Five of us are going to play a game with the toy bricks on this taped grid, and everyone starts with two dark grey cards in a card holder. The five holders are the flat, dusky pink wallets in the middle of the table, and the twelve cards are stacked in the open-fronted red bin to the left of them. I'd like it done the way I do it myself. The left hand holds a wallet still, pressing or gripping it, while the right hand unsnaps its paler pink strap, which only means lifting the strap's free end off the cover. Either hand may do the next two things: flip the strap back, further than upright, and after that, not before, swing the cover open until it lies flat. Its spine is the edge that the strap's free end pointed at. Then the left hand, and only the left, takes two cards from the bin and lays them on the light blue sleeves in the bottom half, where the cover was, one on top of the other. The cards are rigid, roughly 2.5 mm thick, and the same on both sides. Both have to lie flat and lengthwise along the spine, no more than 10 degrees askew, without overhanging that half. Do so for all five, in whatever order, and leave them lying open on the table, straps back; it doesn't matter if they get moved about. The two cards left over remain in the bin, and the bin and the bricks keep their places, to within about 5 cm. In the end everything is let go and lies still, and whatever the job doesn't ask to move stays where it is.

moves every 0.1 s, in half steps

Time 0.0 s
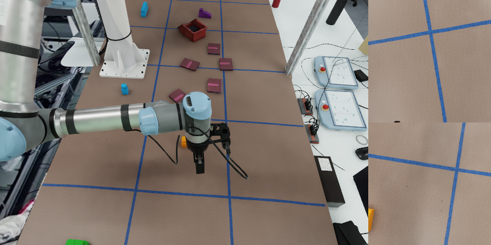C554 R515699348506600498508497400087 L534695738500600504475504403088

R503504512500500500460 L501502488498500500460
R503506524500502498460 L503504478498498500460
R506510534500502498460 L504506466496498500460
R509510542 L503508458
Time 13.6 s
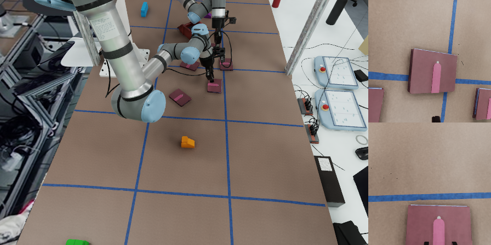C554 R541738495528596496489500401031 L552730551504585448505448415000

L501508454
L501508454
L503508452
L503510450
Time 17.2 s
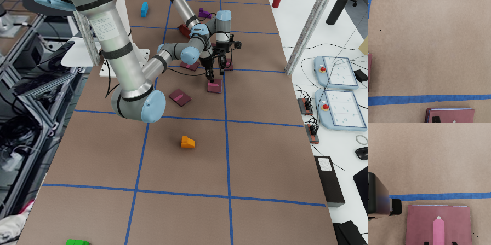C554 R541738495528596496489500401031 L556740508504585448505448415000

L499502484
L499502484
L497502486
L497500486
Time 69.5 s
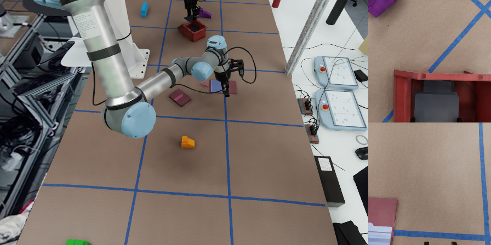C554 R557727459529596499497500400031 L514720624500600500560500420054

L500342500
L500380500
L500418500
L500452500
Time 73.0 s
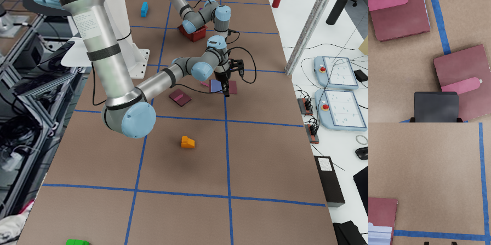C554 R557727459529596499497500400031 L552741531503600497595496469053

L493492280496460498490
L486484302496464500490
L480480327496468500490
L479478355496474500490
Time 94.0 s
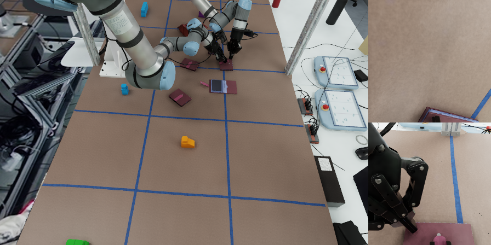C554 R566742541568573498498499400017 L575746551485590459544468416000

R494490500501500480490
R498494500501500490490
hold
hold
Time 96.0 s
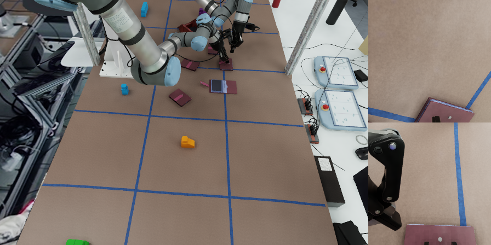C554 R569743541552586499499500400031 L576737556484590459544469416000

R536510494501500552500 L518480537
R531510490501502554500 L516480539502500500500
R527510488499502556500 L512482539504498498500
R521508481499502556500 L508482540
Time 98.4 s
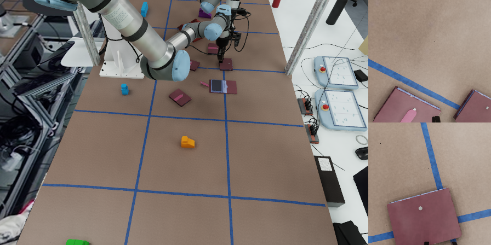C554 R557739537510599500468503405031 L565729578489595469547478415000

R464514498504542496500 L471494520506498498500
R472512498502532496500 L479496515
R474512498502530496500 L481496513
R476512497502528496500 L483496513504498500500
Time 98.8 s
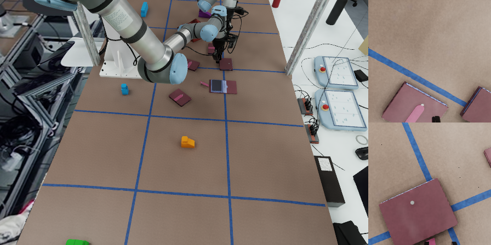C554 R554740537512599500454506411031 L561728580490595471548479415000

R478512497502526498500 L483496511
R478514497502524498500 L483496511
R480514497502522498500 L485496511
R482514497502520496500 L485496511502498500500
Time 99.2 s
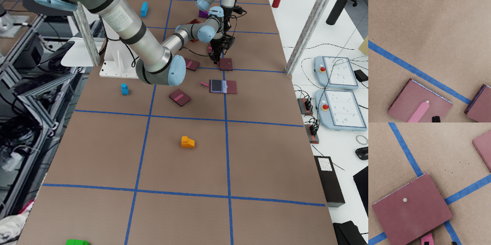C554 R551742537513599500446507416031 L559728581490596472548480415000

R484512497502518496500 L487496509
R486512497502516496500 L487496509
R488510499502514496500 L489496509502498498500
R488510499502514498500 L490498507
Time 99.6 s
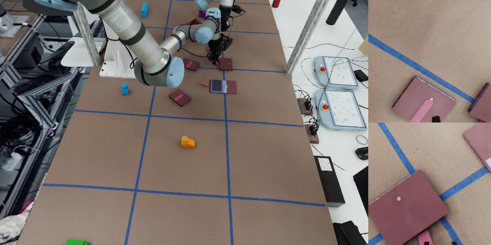C554 R549743537515599500440509420031 L557728582490596473549481415000

R490510499502512498500 L490498507
R490510499502510498500 L492498506
R492510496502510498500 L492498506502500500500
R492508496500508498500 L494498504
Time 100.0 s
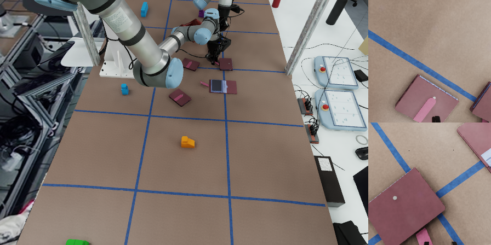C554 R548744538516599500436510424031 L556727583491596473549481415000

R494506496500506498500 L494498504
R496506496 L496498504
R496506496 L496498504502498498500
R498504498500504500500 L496498504
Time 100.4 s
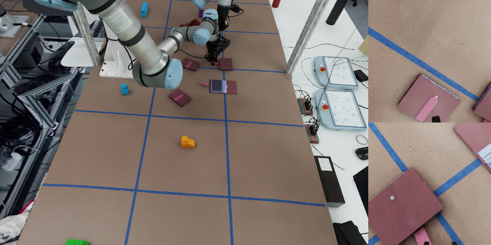C554 R548744538517599500435511425031 L555727583491596474549482415000

R498504498 L494498504
R498504498 L494498504
R498504498 L494498504
R496506496500504500500 L494498504
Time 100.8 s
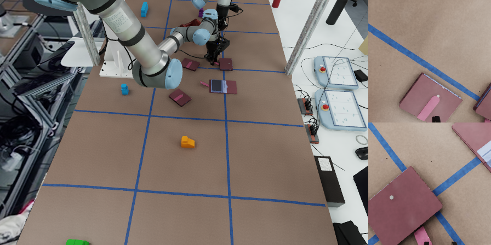C554 R547745538517599500434511426031 L554727584492596475550482415000

R496506496 L494498504
R498504496 L496498502
hold
hold
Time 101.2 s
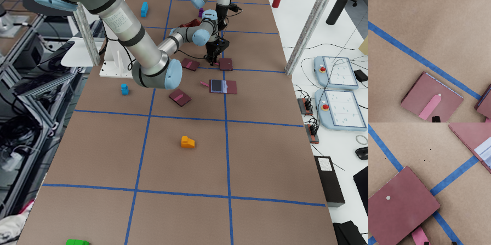C554 R547745537517599500433511427031 L554727584492596475550482415000

hold
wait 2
R506500498504514492500 L494498504502500500500
R512498497505528484500 L487498509504498500500
R516498495509540477500 L479498513
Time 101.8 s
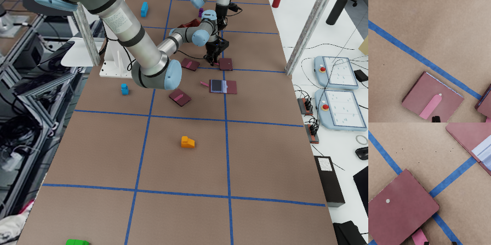C554 R547745537519598499431513429031 L553727584492596475550482415000

R518498497510548473500 L471498516506498500500
R520498495514550471500 L469498518506498500500
R520498495516552471500 L467498518506498500500
R520498495518552471500 L467496518506498498500
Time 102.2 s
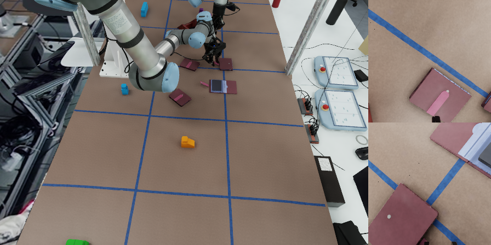C554 R550745536531595499419526447031 L550727587493597477551484415000

R520498495518552471500 L467496518506498498500
R520498497520552471500 L467496520506498498500
R520498497522550471500 L467498520506498498500
R520498497524550470500 L467498520
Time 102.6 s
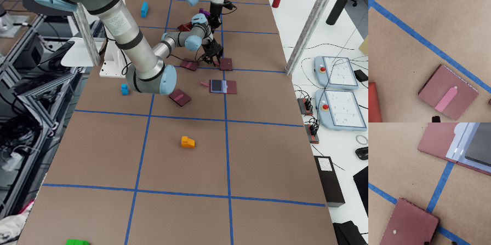C554 R552745536542591499414539468031 L546726589494598480551486415000

R520500497526550470500 L467498518506498500500
R522502497528550470500 L467498518
R524502497530550470500 L467498518506496500500
R526508496525538476500 L467498518506496500500
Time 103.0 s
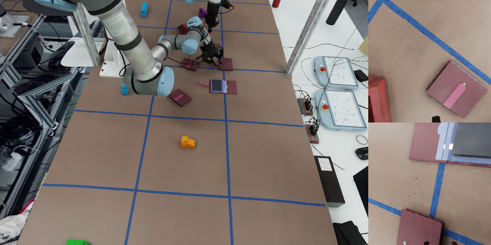C554 R555745535553585499415553491031 L542726591494598482552487415000

R526514496517526485500 L469498518506496498500
R526512498510516491500 L467498520
R526510498506508496500 L467498520504498498500
R526504500 L467498522504498498500
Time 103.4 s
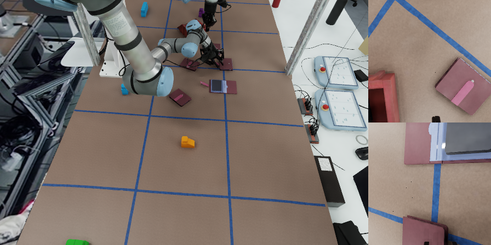C554 R558746535557582498418557501031 L538725594495599484553489416000

R528500502 L467500522506498500500
R528492500 L467500522506498500500
R524488501 L467500522506498500500
R520482501 L467500522506498500500
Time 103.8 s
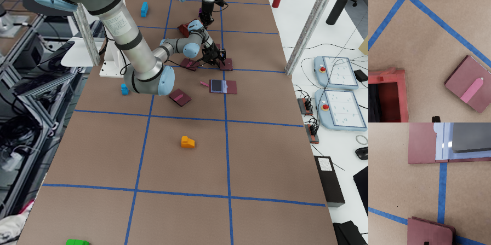C554 R560746535557582499418557502031 L534725596496599486554490416000

R518478501 L467500522506498498500
R516476501 L467500522506498498500
R514474501 L467500522506498498500
R514470503 L469500524506496498500
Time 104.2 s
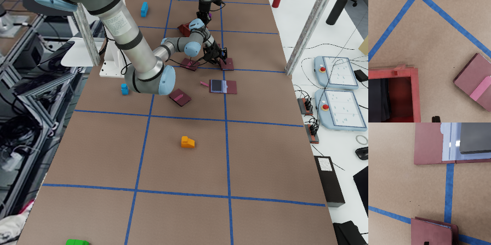C554 R562744534557582499418557502031 L530725599497599488554492416000

R516466505 L469500524506496500500
R518464505 L469500524506496500500
R522462507 L469500524
R524462507 L467500524506498500500
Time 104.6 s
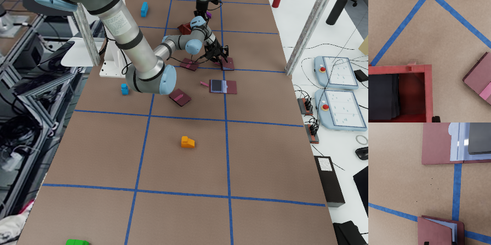C554 R564740535557582499418557502031 L526725602497600491556494417000

R526464506 L467500524
R528466504 L468500526506498498500
R528468504 L468500526506498498500
R530470504 L470500526506498498500
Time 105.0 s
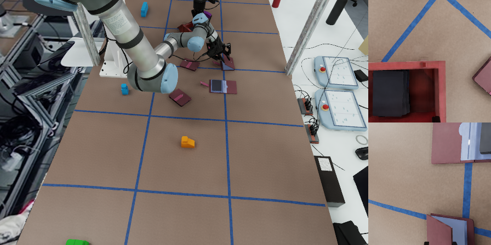C554 R566737535557582499418557502031 L522725605498600493556495417000

R534470506 L469500524506498498500
R536474506 L469500524506498498500
R536476506 L467500524506496498500
R538480506 L467500524506496500500
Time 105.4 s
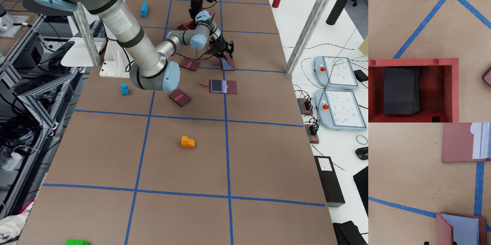C554 R570734536557582499418557502031 L519725607499600495557497418000

R539482508 L467500524506496500500
R541484508 L470502526
R542486505 L470502526504498500500
R542488505 L470502526506498498500
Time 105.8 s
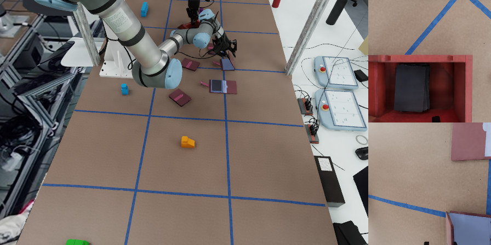C554 R574732537557582499418557502031 L515725610499600497558498419000

R542490503 L469502524506498498500
R542492503 L467502524
R542494503 L467502524
R542494503 L471502522
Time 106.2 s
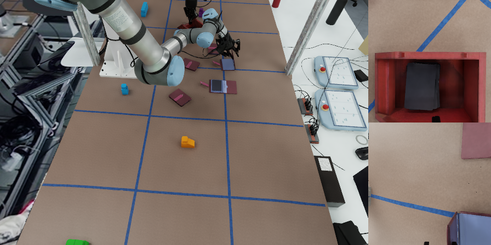C554 R579732537557582499418557502031 L511726614500600500559500419000

R542494503 L473500522
R542496503 L481500515
R542498503500500502500 L489500509
R542502503500500504500 L492500504
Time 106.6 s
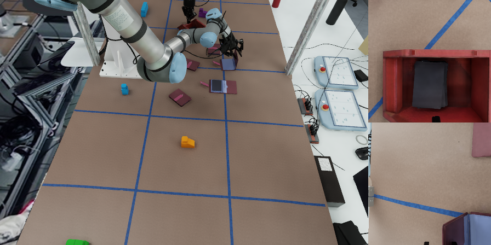C554 R584732537557582499418557502031 L509726616500600500559500419000

R540504504500500506500
R540508504500500506500
R538508502500500508500
R538510502500500508500
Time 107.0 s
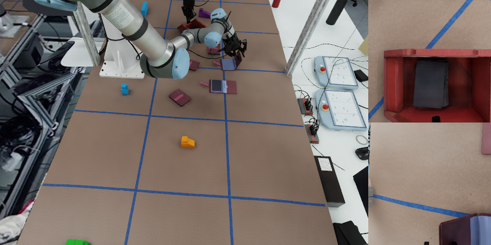C554 R587733538555583499417555502031 L508726616500600500559500419000

R538512502500500508500
R534512500500500506500
R528510500500500506500
R520496499
